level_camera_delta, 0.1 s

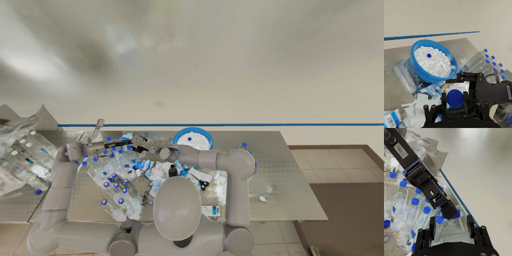R -318 737 574, -84 23 49, 37 -42 83, 51. L -345 718 570, 79 34 52, 61 -57 -55, 28. Camera 1115, 1 72 69, 100 -2 0

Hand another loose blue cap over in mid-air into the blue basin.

R489487497498503493467 L500500500500500500490
